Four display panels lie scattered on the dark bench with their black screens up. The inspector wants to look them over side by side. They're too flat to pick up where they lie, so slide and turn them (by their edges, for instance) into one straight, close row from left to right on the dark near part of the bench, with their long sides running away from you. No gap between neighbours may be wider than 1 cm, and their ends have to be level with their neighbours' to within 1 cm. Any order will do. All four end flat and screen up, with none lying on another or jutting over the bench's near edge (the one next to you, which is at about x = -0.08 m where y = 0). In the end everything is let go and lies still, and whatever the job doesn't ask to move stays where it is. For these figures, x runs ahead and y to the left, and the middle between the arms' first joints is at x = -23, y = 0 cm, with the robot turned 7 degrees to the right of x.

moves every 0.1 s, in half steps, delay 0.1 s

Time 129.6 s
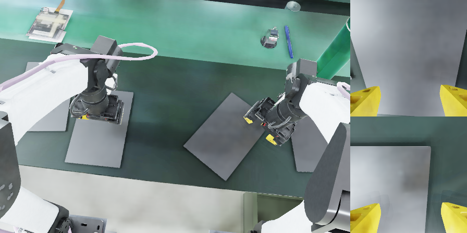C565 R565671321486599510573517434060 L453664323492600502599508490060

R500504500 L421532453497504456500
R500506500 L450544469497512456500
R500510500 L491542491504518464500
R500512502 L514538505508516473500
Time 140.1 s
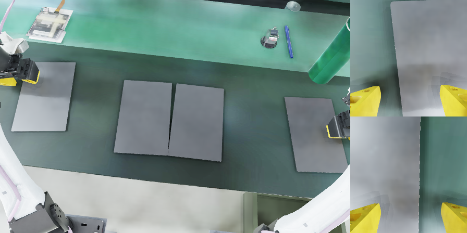C565 R623674317483599500598517495060 L395675357517599499599483502060

R496504502 L500506504
R496504502 L500506504
R498502502 L500506504
L498506504
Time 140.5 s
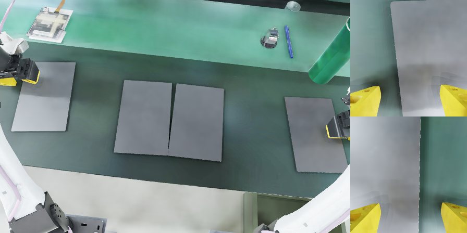C565 R623674317483598500598517495060 L395675357517599499599483502060

L500504502
L500504500
L500504500
L500504500
L502504500
L502504500
R496490502502500498500 L504498502
R492478505506500496500 L506490504502500502500
R484478505506500496500 L512486505504500502500
R474476506506500496500 L519480507506500504500
R462476507 L528482506506500502500
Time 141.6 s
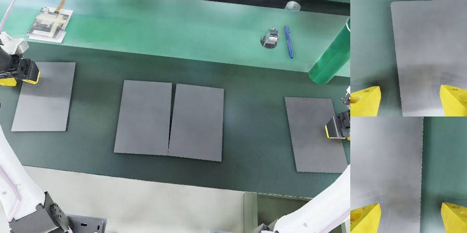C565 R622675317483599500599517496060 L395675357516599499599484502060

R456476507504502498500 L538482505
R450476507506506498500 L548482499504502498500
R449476510506508498500 L554480494
R447476510506508498500 L557480490504504496500
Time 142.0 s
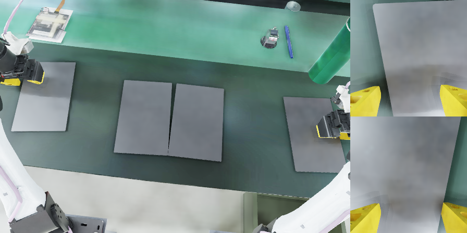C565 R616675318484599499599516497060 L399675357513599501599487501060

R445476512506508500500 L557480488504504496500
R445478512508508499500 L559480486502504494500
R445478510508510499500 L559480484502502494500
R443478512508510499500 L559480484501502492500
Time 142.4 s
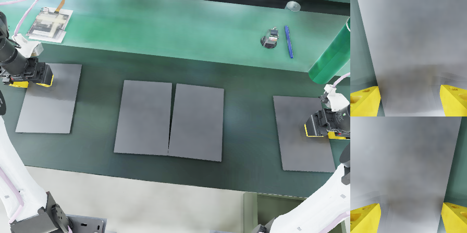C565 R608675318485599499599515496060 L405675356512599501599488498060

R443478512508510501500 L559480482501502492500
R443478514508510501500 L561480482501502492500
R445478512508510501500 L561480482501502492500
R443478512508510501500 L561480482501504492500
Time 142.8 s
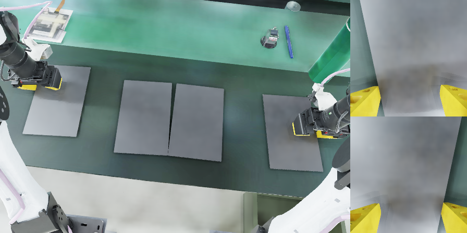C565 R599675319485599499599515495060 L412675353512599501599488496060

R443478514508510501500 L561480482501504492500
R443478514508510501500 L559480480501502492500
R443478514508510501500 L561480480501502492500
R443478514508510501500 L559480480499502490500
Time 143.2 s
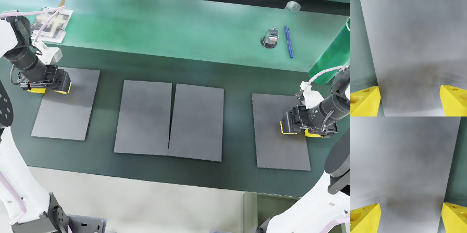C565 R590675320485599500599515494060 L419675350512599501599489493060

R443478514508510501500 L559480480499502490500
R443478514508510501500 L557480480501502490500
R445478514508510501500 L558480476501502490500
R445478514508510503500 L560480476501502488500
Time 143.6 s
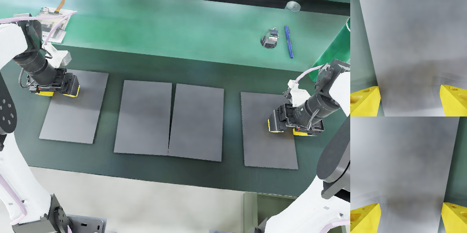C565 R583675321485599499599515493060 L425675348512599500599488491060

R445478514510510505500 L561478478499504488500
R445478516511510507500 L559478480499502486500
R443478516511510509500 L559478482499502486500
R445478516509510509500 L557478484501500486500
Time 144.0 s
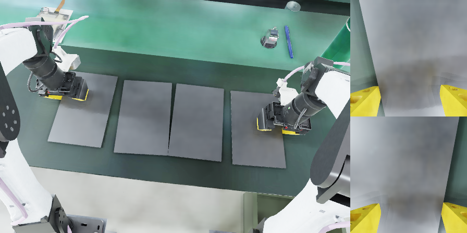C565 R575675322484599500598516491060 L431675345513599499598487488060

R447478514509510509500 L557478486501498486500
R455478511509508509500 L549478491501498486500
R461478511511508509500 L544478493501498486500
R473478510511506507500 L534478496501498488500
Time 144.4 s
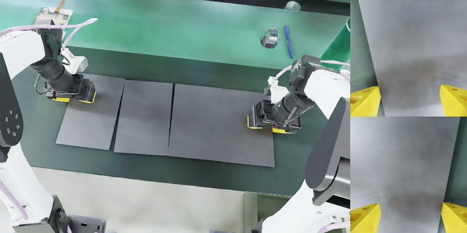C565 R569674323483598500598517490060 L437675344516599499598484488060

R476478508509506507500 L530478496501500488500
R492488503505504508500 L516486495497500488500
R504496498501504510500 L502494494495500488500
R502496498501504510500 L504494494495500488500
